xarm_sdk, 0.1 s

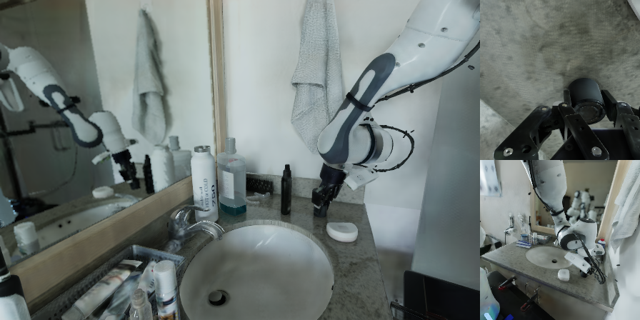R 441 -298 24, 23 -8 -97, 32 95 0, 43. Camera 262 457 382, 54 -81 -24, -84 -55 -3
arm.set_servo_cartesian([440.6, -298.3, 24.1, -180.0, 14.2, 161.5])
arm.set_gripper_position(417)

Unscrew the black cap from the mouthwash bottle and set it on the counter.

arm.set_servo_cartesian([440.5, -298.2, 23.1, -180.0, 14.2, 161.5])
arm.set_gripper_position(658)
